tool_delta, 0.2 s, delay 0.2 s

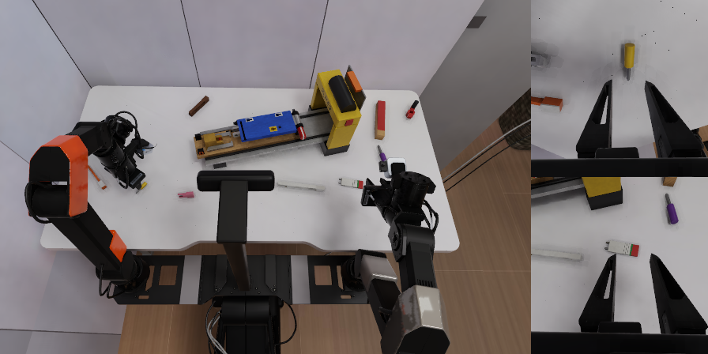R 298 732 366, 0 60 80, 100 1 0, 32. L -367 854 412, 1 100 -1, 83 -2 -55, 31. Camera 896, 2 89 46, 100 -2 0

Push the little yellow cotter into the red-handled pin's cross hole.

R500500500500500500501 L496500506501499499499
